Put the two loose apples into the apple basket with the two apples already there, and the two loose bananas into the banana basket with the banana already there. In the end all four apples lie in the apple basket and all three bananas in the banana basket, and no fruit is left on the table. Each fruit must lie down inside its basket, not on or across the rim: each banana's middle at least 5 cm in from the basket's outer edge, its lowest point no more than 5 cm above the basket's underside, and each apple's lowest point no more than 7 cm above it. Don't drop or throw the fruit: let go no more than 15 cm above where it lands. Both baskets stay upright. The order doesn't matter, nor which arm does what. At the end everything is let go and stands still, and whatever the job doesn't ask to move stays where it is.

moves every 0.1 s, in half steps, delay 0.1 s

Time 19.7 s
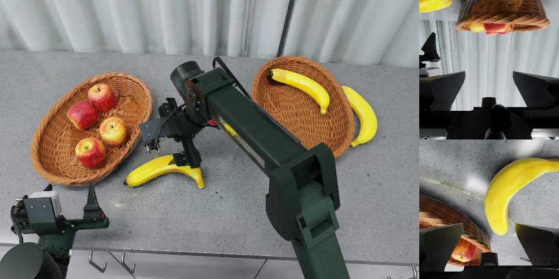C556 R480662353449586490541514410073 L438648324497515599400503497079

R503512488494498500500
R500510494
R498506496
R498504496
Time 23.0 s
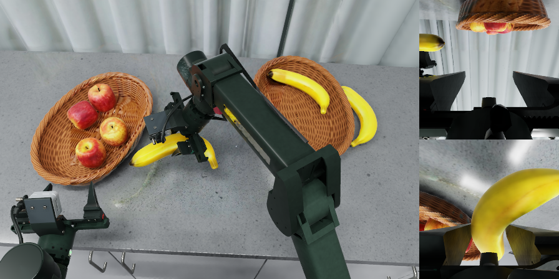C556 R485655352450585485543510410045 L438647324498515599400503497079

R512490499
R500494496
R498494498
R500494498
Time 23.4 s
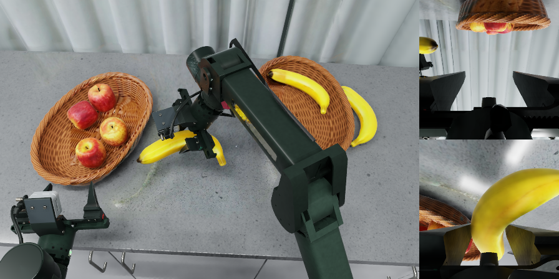C556 R488654353450585484543509410045 L438647324498515599400503497079

R500492498
R500494500
hold
hold
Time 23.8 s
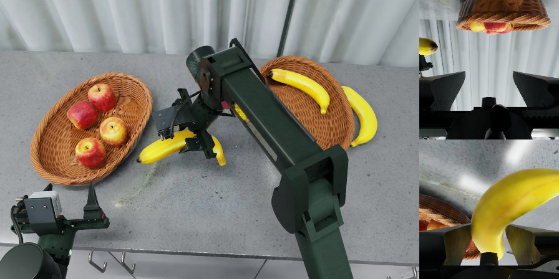C556 R488654352450585484543509410045 L438647324498515599400503497079

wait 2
R513498511500512498490
R529498524500522496490
R552498543500538492490
R569502556499550490490
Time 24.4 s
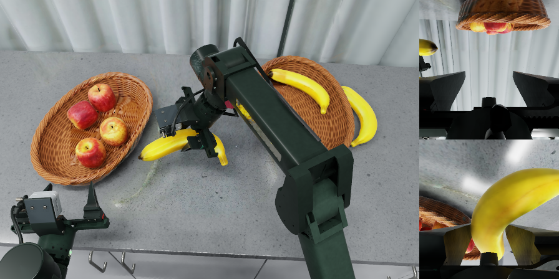C556 R491653354450585488537508407045 L438647324498515599400503497079

R581502560499560488490
R587502561499564490490
R589500557501566490490
R591498557500568492490
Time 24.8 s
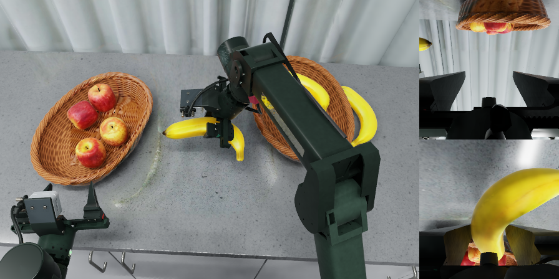C556 R505653363454588504502505400044 L438647324498515599400503497079

R593498553500568492490
R595498551502568494490
R598498545502568494490
R598498543504568496490
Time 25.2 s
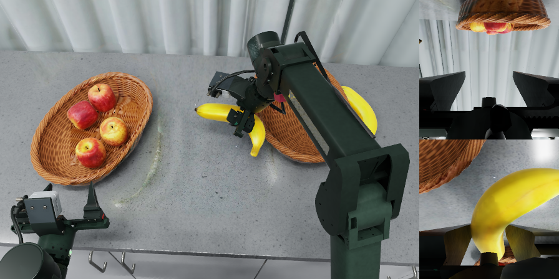C556 R519653371461590518467505406044 L438647324498515599400503497079

R598496539504568496490
R600496537506568498490
R603496531508568498490
R605496529508568498490
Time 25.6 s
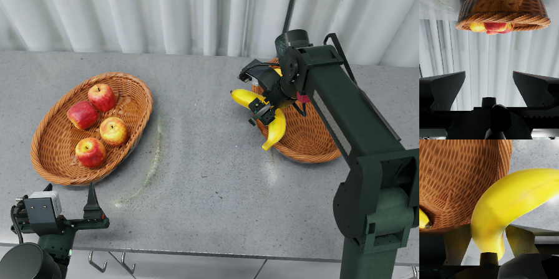C556 R538653378475591534429506430044 L438647324498515599400503497079

R603500525508568498490
R601504523510568499490
R595514519512564499490
R591520519512560499490
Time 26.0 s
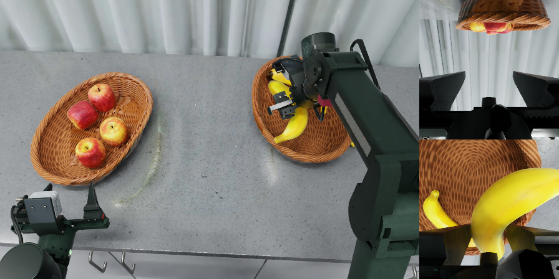C556 R556654381491590543407508464044 L438647324498515599400503497079

R581534520512554499490
R573544520514548499490
R551556519512536499490
R537562520510528499490
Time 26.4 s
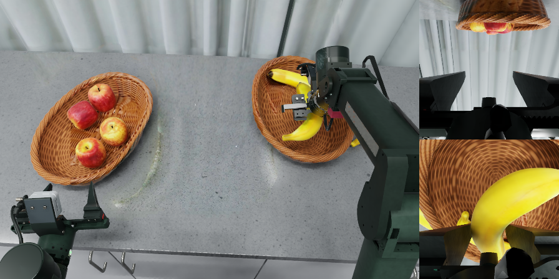C556 R567660383503588548401508491044 L438647324498515599400503497079

R523554519508520496490
R519546517506516496490
R517532515506512496490
R515526513506508496490
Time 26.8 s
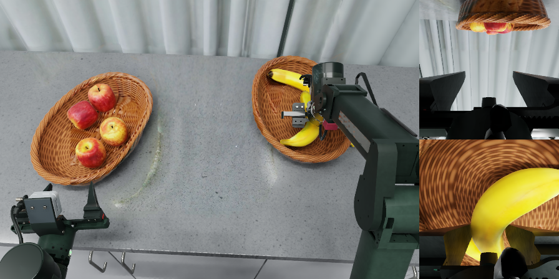C556 R571672385507587550400507503044 L438647324498515599400503497079

R513514511506506494517
R514506509504506494517
R514500507502506494514
R512502505502506496500
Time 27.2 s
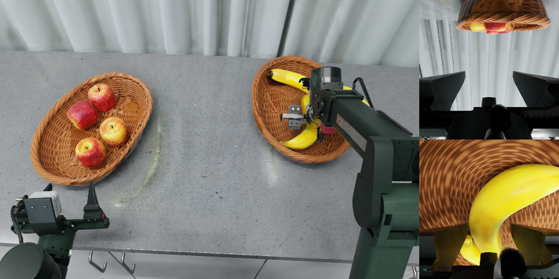C556 R571674386508586551400507504059 L438647324498515599400503497079

R512502503502506496500
R512502503502506496500
R510502503
R506502502
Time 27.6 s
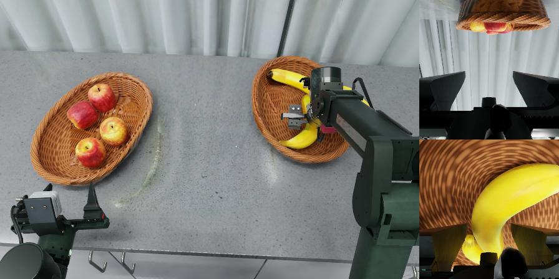C556 R572675386510585551400508505060 L438647324498515599400503497079

R504500500
hold
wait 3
R496478494
R495454490
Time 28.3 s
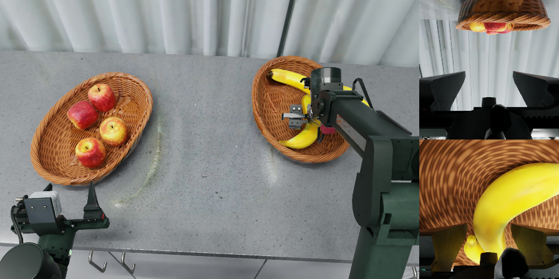C556 R573675386511585551401509506060 L438647324498515599400503497079

R517426485498500506500
R541410484493502512500
R587432482489504523500
R615460482484506531500
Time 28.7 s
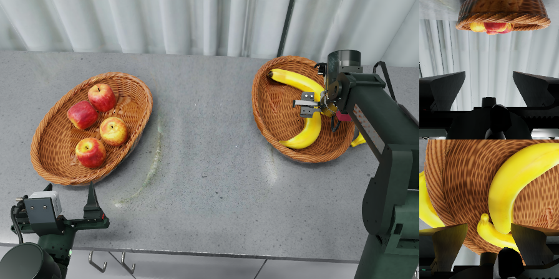C556 R579660385508586551401504509060 L438647324498515599400503497079

R627488481482506535500
R619502476484504537500
R593514477488502535500
R577524480492502532500
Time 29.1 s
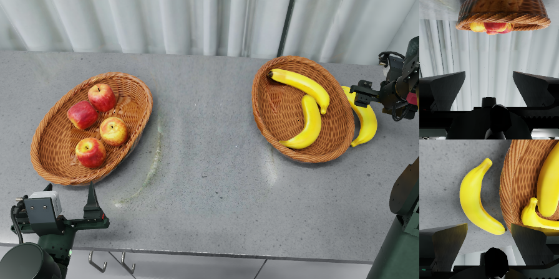C556 R606656384494589545403485518060 L438647324498515599400503497079

R534536492495500522500
R498544502497496514500
R482526507500494506500
R486510507502494504500
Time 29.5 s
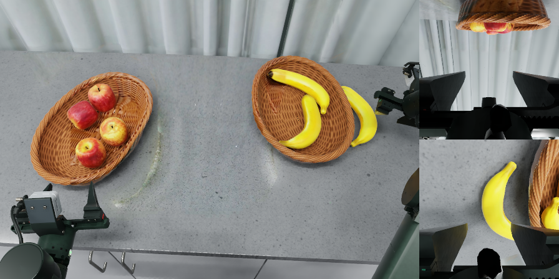C556 R614662382485590542406474522060 L438647324498515599400503497079

R492500504
R494500502
R496502502
R496502502
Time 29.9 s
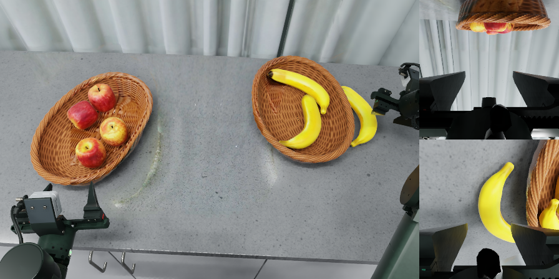C556 R613663383484589542406474521060 L438647324498515599400503497079

R496500500
hold
hold
hold
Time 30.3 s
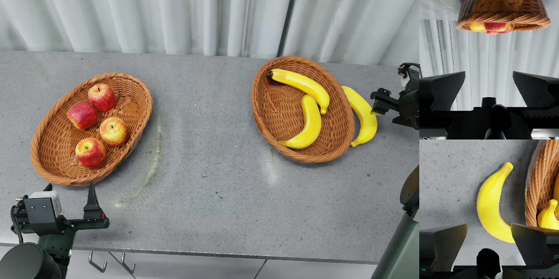C556 R613663383483589542406473519060 L438647324498515599400503497079

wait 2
R496516502
R492534504
R489544509
R489542515
R491538518
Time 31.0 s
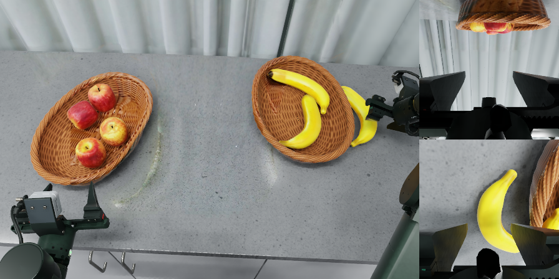C556 R612669383482589541406473519060 L438647324498515599400503497079

R493538514
R495530510
R498522508
R500514504498504498460
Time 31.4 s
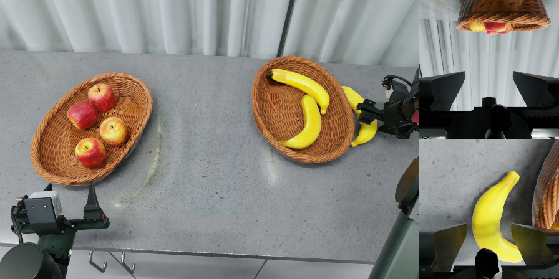C556 R610675385482589542406472518060 L438647324498515599400503497079

R500508502498504498460
R502506502498502500460
R502504502500502500463
R498504500500502500464
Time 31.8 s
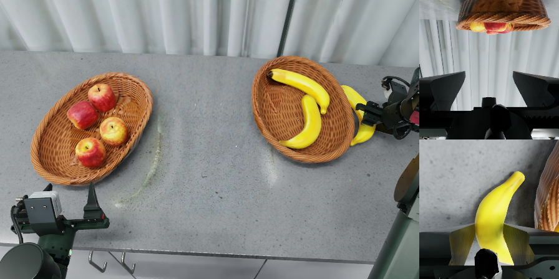C556 R610676385483589542406473519037 L438647324498515599400503497079

R498504500500502500464
R502486494
R507468488
R511440483
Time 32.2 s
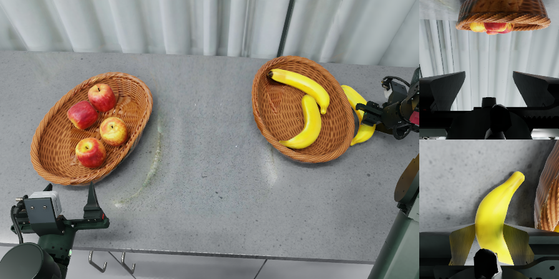C556 R610676385482589542406472520037 L438647324498515599400503497079

R519414483
R515398479
R503396474
R479422483
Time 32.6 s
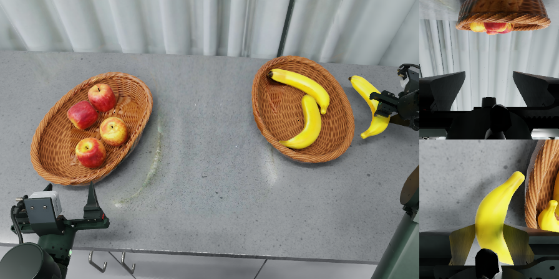C556 R613663382484589542406473521037 L438647324498515599400503497080

R460448492
R470476498
R486488501
R502492498
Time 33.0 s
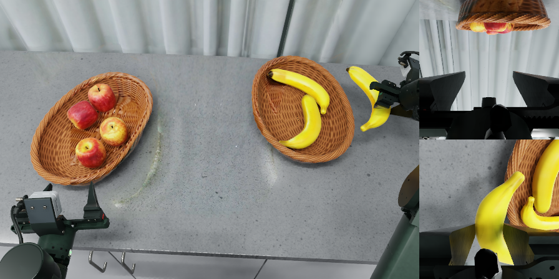C556 R607653381482589542406472519037 L438647324498515599400503497080

R504492498
R504492500
R504492500
R502494500
R502496500
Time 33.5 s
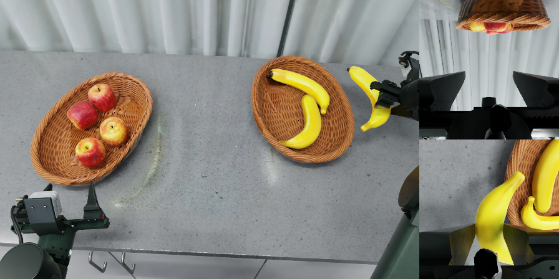C556 R608652380483589542406472520037 L438647324498515599400503497080

hold
hold
hold
R478498507500498500490
R457496514
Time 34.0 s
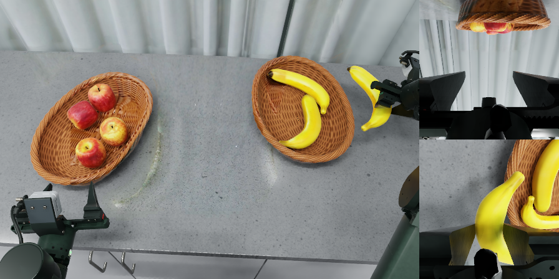C556 R608652380483589542406473520037 L438647324498515599400503497080

R421494524500496500490
R394494529500494500490
R376496528
R373500523500496500490
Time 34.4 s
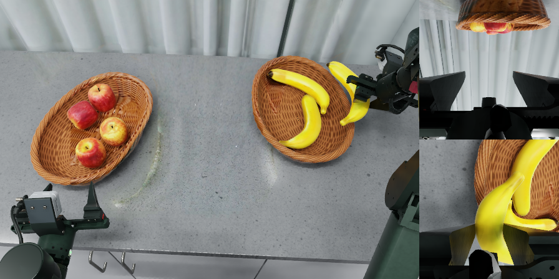C556 R592651384482589541405473517037 L438647324498515599400503497080

R381510518
R389522514500498500490
R411540513
R427552512
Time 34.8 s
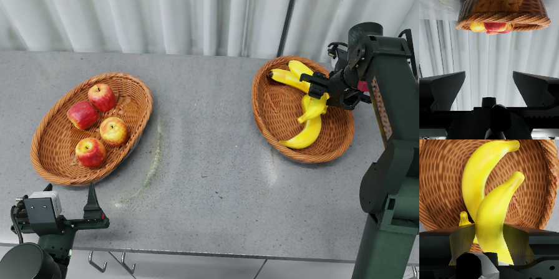C556 R568654387480590540405473513037 L438647324498515599400503497080

R455558512
R473558515
R489554513
R493554512502504498490
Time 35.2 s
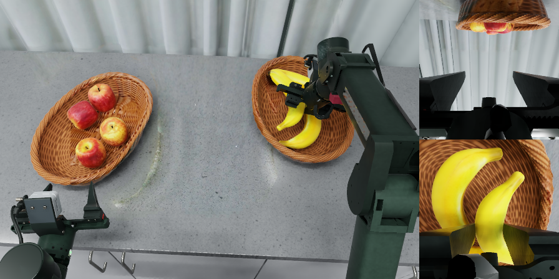C556 R560664388480589540405473514037 L438647324498515599400503497080

R496544508
R498534508
R498520506500500500517
R498512504500500500517
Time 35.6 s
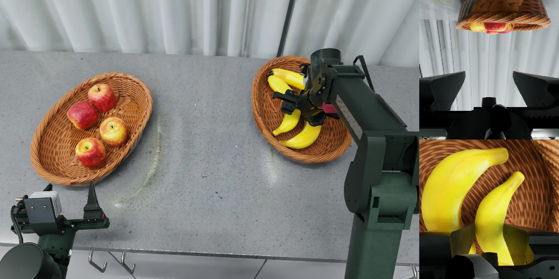C556 R559671390481589541405473515037 L438647324498515599400503497080

R498508502500500500514
R498506500
R498508498
R498506498
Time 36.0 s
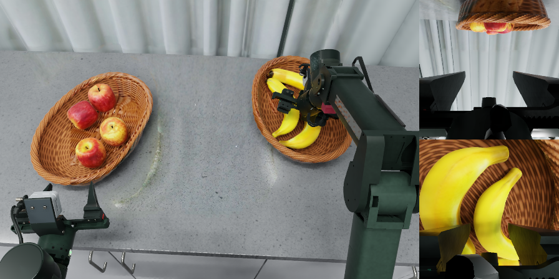C556 R559672390481589541405473515052 L438647324498515599400503497080

R500506500
R500506500
R498504500
hold
hold
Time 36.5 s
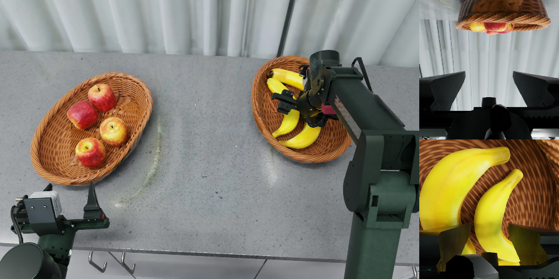C556 R559672390481589541405473515052 L438647324498515599400503497080

R506480494
R511460489
R516432469508500496500
R520412455518498495500
R519418437532494492516
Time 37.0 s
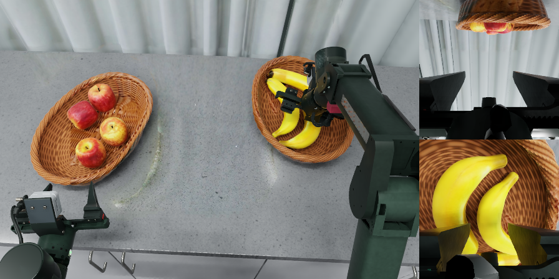C556 R560665385482588543405473515052 L438647324498515599400503497080

R520432425545494488516
R518442417553494485524
R516442419561494481516
R514446417563494479508
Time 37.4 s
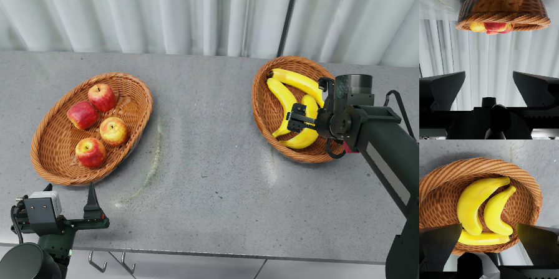C556 R563654367485576564403476505079 L438647324498515599400503497080

R512446415563496479500
R513446413563500479500
R511446410565502477500
R509446410563502477500
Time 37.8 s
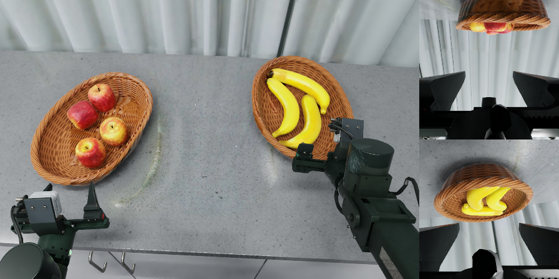C556 R565648347492548587401488497083 L438647324498515599400503497080

R507446408561504479500
R506450420551504483500
R508462432541506484500
R505474450531504488500
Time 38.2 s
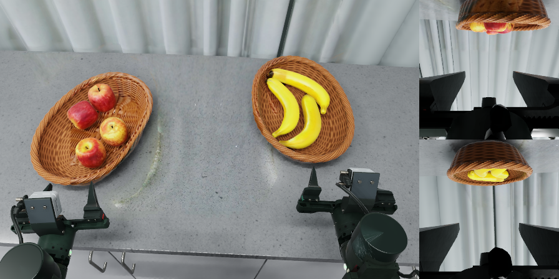C556 R565640330497515599400501497083 L438647324498515599400503497080

R504484464520504491500
R503492480510502495500
R502496492
hold
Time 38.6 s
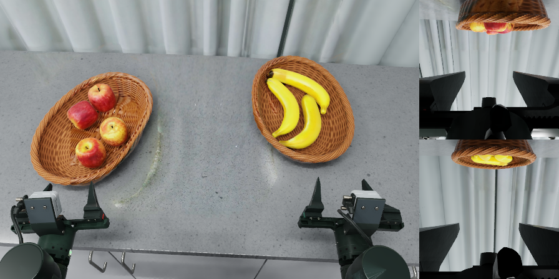C556 R566638324499503600400505499083 L438647324498515599400503497080

hold
hold
R500496498
hold
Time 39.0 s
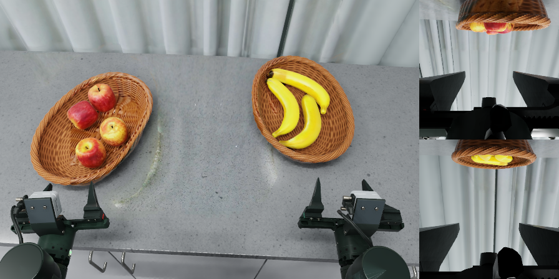C556 R566638324499503600400506499083 L438647324498515599400503497080

hold
hold
hold
hold
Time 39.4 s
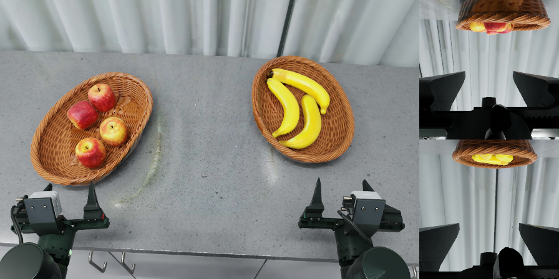C556 R566637324500502600400506499083 L438647324498515599400503497080

hold
hold
hold
hold
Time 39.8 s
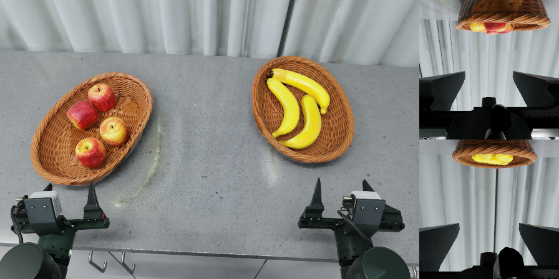C556 R566637324500502600400506499083 L438647324498515599400503497080

hold
hold
hold
hold
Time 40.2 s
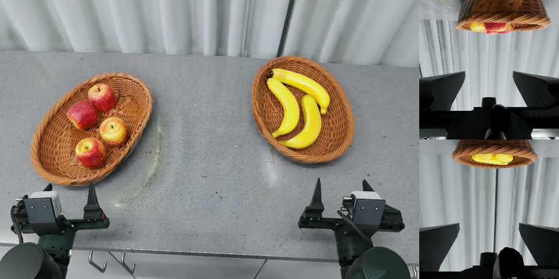C556 R566637324500502600400506499083 L438647324498515599400503497080

hold
hold
hold
hold
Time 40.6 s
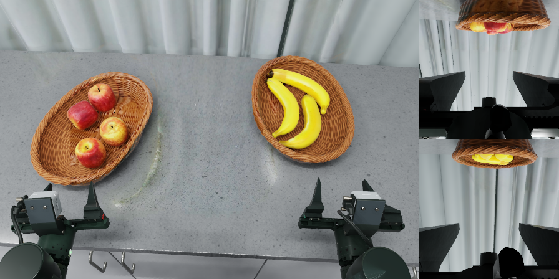C556 R566637324500502600400506499083 L438647324498515599400503497080

done
